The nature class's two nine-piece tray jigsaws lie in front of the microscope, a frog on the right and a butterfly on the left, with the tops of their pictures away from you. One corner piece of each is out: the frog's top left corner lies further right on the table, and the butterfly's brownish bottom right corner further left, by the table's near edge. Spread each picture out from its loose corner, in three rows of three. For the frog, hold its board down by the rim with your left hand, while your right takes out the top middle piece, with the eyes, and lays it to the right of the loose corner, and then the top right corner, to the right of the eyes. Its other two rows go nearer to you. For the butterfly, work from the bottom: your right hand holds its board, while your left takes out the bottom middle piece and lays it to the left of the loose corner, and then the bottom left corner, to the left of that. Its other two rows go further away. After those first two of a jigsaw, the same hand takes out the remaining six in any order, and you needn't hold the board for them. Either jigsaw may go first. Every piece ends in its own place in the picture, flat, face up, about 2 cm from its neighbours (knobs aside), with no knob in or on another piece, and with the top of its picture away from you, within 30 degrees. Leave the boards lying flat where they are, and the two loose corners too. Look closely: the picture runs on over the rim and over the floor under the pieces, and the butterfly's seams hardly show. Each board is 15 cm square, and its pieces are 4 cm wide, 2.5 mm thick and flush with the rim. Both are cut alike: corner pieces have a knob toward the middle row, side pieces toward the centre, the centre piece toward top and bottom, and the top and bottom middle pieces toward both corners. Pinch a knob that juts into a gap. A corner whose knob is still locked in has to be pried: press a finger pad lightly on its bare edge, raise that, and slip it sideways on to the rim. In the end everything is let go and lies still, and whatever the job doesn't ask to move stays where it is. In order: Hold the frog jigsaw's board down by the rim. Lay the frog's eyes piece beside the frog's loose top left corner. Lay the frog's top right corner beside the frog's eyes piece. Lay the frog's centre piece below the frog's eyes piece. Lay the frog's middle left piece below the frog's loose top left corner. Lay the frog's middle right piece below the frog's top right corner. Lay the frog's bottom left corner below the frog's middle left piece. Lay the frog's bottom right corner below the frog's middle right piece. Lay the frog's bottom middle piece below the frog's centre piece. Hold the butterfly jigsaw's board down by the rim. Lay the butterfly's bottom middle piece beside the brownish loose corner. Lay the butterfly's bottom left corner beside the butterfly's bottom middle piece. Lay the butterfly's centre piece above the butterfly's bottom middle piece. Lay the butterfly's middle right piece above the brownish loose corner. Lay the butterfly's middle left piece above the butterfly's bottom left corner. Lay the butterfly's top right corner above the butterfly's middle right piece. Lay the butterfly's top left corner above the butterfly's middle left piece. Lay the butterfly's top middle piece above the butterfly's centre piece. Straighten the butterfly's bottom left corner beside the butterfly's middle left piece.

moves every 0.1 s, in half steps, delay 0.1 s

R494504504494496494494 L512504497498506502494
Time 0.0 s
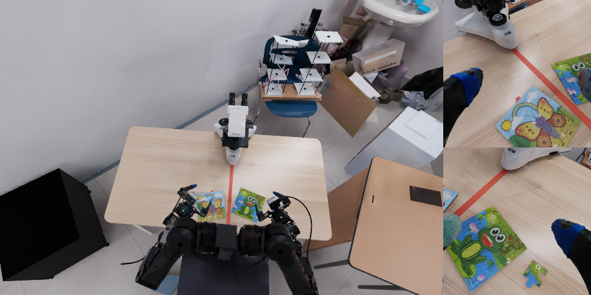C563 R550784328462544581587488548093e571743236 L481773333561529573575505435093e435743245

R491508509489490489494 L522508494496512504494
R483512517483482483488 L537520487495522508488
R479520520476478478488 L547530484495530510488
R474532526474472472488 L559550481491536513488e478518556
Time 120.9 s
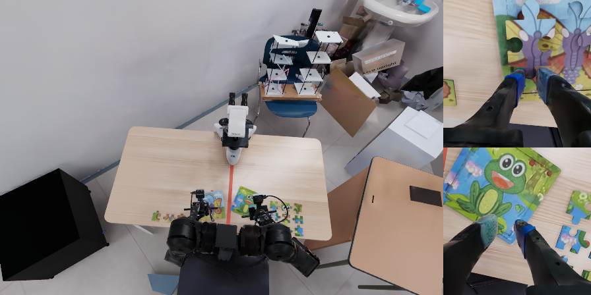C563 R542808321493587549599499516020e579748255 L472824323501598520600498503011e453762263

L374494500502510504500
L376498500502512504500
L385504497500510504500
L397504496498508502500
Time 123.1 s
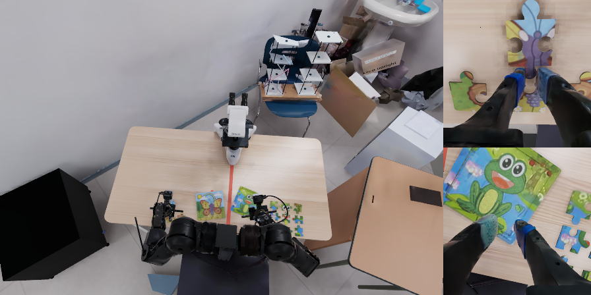C563 R542808321493587549599499516020e579748255 L432828323501598520600501490011e435754263

L502502500500500500509
L502488500
L502476500
L522474504502514500500
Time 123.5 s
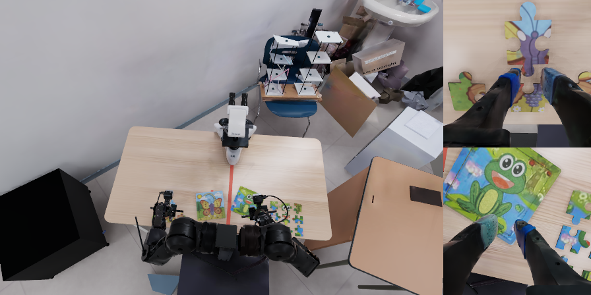C563 R542808321493587549599499516020e579748255 L434826324503598520599500489020e434754263

L540478505500528500500
L571484509500548498500
L591486513500564500500
L614488519500576500500
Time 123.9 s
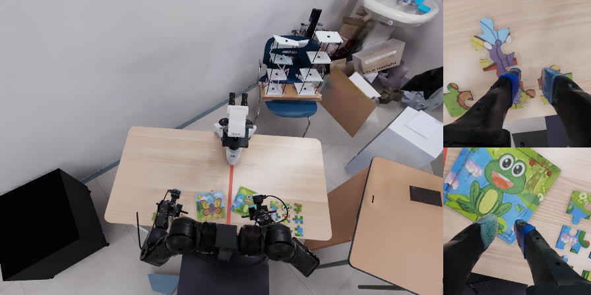C563 R542808321493587549599499516020e579748255 L446823324508598517591500459020e434754266

L626490522502584498500
L630494524502588498500
L632496522502588498500
L620500521502578498500
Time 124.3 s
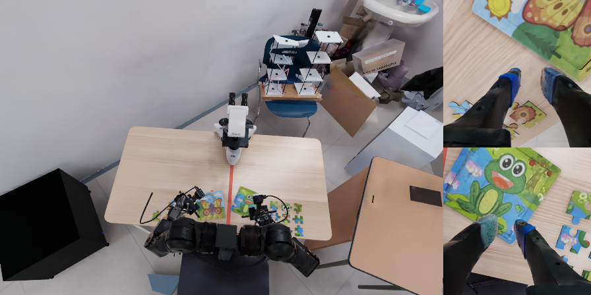C563 R542808321493587549599499516020e579748255 L471822328517598510550500413020e437757276

L604504520500570500500e530508582
L577510514500554500500e522500575
L557514514502540500500
L525518508500520502500
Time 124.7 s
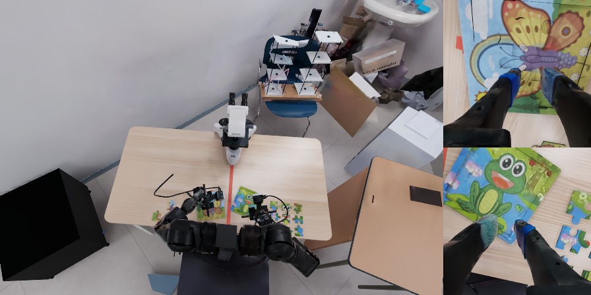C563 R542808321493587549599499516020e579748255 L487823330520598503514500401020e442759288

L510518501
L498512502e490488523
L498508500e484484525
L494504504
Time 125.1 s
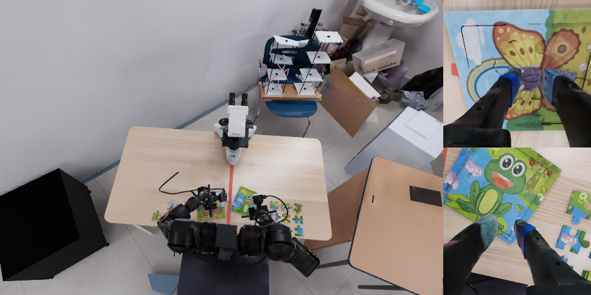C563 R542808321493587549599499516020e579748255 L490827330521598501508499400020e444758292

L496502502
hold
hold
hold
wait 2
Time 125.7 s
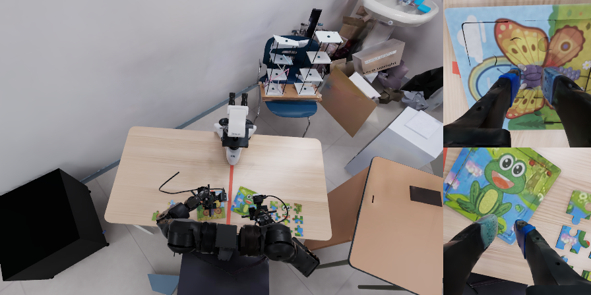C563 R542808321493587549599499516020e579748255 L490827330520598501508500400020e443757294

hold
L496502496
L492504495
L494506496
L498508496e491486519
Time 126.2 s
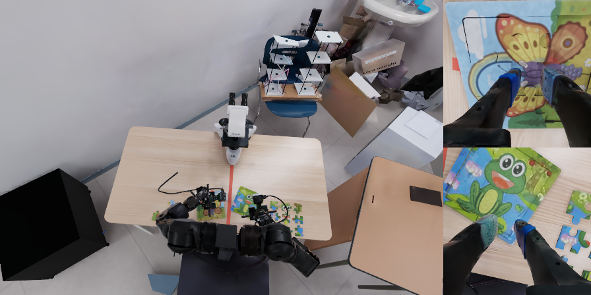C563 R542808321493587549599499516020e579748255 L489827330521598502508500400020e442757294

L500510498e490484525
L494508504
L496504502
L496502500
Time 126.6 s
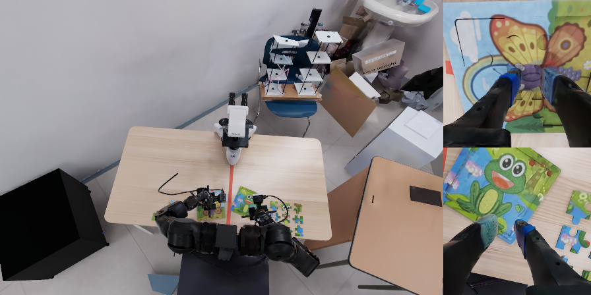C563 R542808321493587549599499516020e579748255 L489828330521598501508499400020e441755297

L496502500
L496502500
hold
L496502500
hold
L498502500500500502494
L498502500500500502494
L498502500500500502490
L496502502500500502491
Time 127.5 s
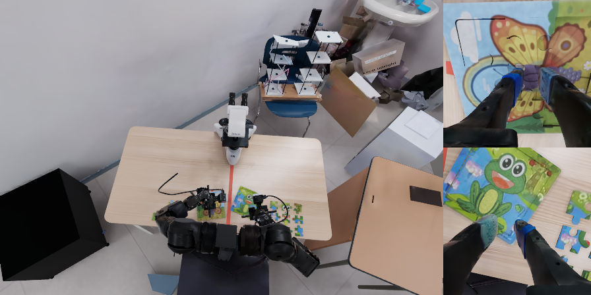C563 R542808321493587549599499516020e579748255 L489828330521598501508499400013e441755297

L496502502500502502493
L496502500500502502495
L496502500500500502495
L502494500502502500504
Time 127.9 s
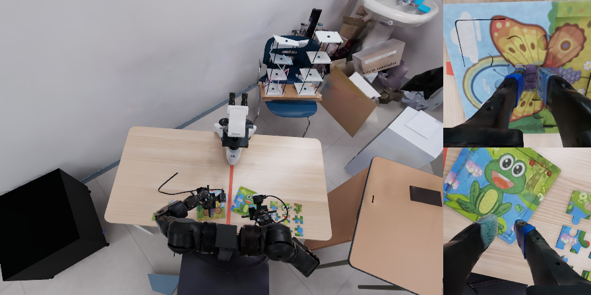C563 R542808321493587549599499516020e579748255 L489828330522598501508499400011e441755297

L508486501
L506482502
L512478501e489486515
L484478499502504496500e471472512
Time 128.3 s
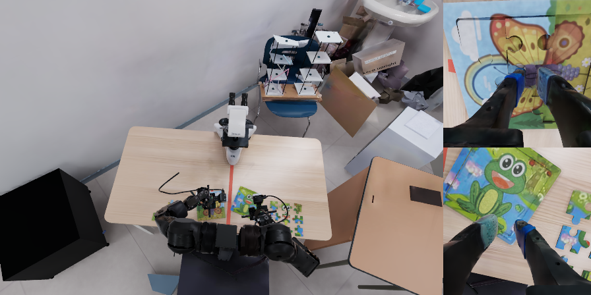C563 R542808321493587549599499516020e579748255 L489827329520598501508499400011e439753297

L460476501502508498500
L426482498500508498500
L409486495500512496500
L383492493500514502500
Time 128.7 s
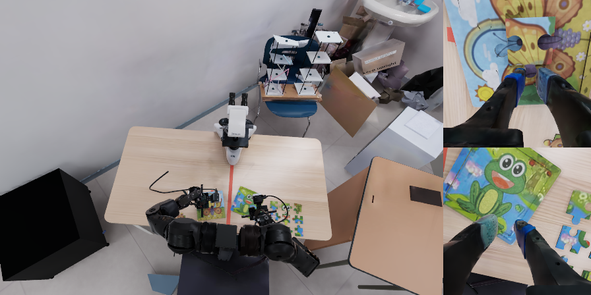C563 R542808321493587549599499516020e579748255 L478824329521598501503500400011e432747297

L377494489498514500500
L381500487498512500500e459446489
L383506487496510502500e471456494
L413508495498508502500
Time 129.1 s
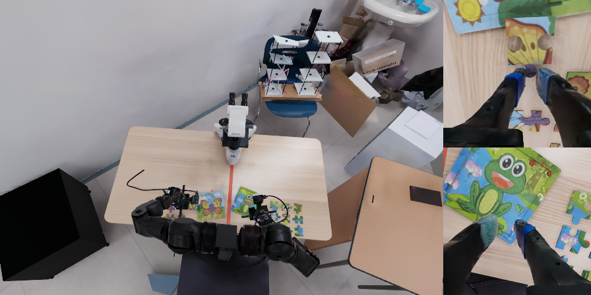C563 R542808321493587549599499516020e579748255 L453824327521598499493500400011e422738293

L436512499500504500500
L472514498
L494514500
L510508503
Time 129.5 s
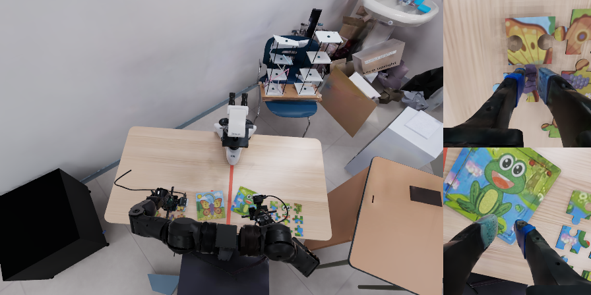C563 R542808321493587549599499516020e579748255 L440827327519598498491499400011e421735293

L512504501
L508502501
L510500501
L508498501
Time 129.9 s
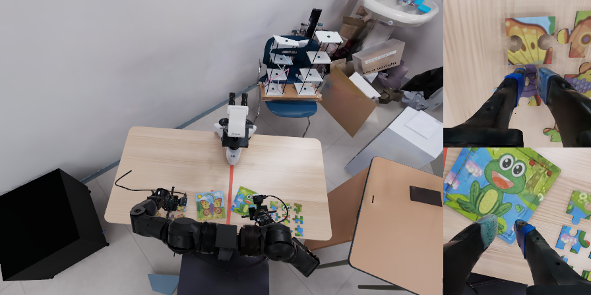C563 R542808321493587549599499516020e579748255 L440827327519598498491500400011e421736293

L508498501
L508498501
L508498501
L506498502
L504500502
hold
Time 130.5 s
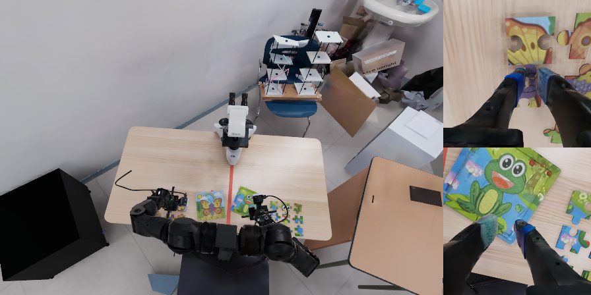C563 R542808321493587549599499516020e579748255 L441827327520598498491500400011e421736293

hold
hold
hold
L500504502
L500508504
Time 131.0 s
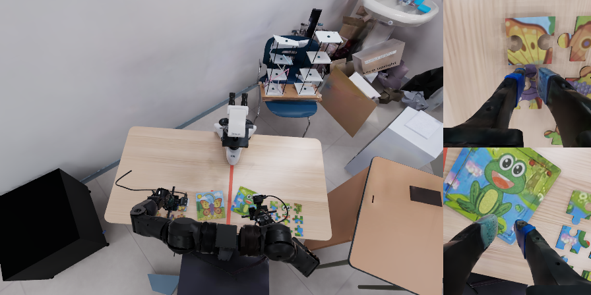C563 R542808321493587549599499516020e579748255 L441828327520598498491500400011e421736294

L500504502500500500514
L496502500498500502509
L496488500
L498476500
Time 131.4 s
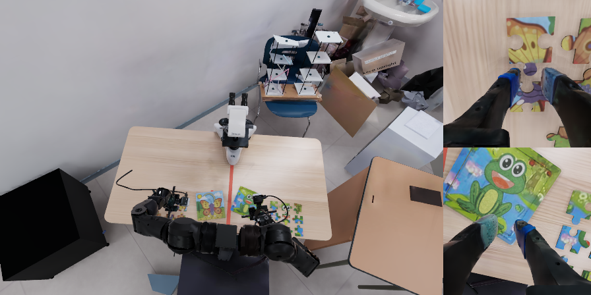C563 R542808321493587549599499516020e579748255 L442828328520598498490500400021e422736294

L530472500500496498500
L552472504502492500500
L596480503500490498500
L624488499498488496500
